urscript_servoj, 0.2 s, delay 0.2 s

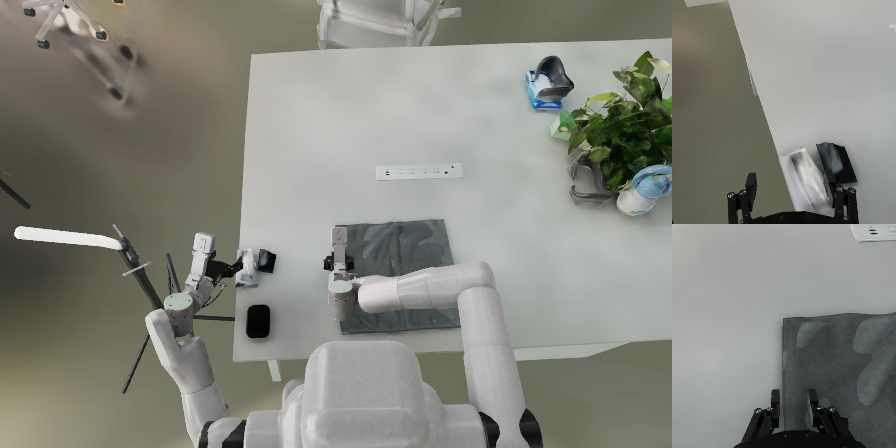R joints 77 6 -117 -86 123 -21 -68, 496 19 36, 74 -2 -67, -3 -100 0, 29. L joints 3 16 -23 -116 16 56 -54, 465 333 122, 78 -22 -59, -27 -96 -1, 70. Camera 3 47 1225, 45 -2 -89, -4 -100 0
servoj([1.3365, 0.0983, -2.0487, -1.5001, 2.1425, -0.3687, -1.1880]) # right
rq_move(151) # right
servoj([0.0503, 0.2731, -0.4084, -2.0175, 0.2710, 0.9739, -0.9460]) # left
rq_move(0) # left

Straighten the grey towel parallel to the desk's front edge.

servoj([1.3384, 0.0745, -2.0841, -1.4792, 2.1672, -0.3963, -1.1667]) # right
rq_move(255) # right
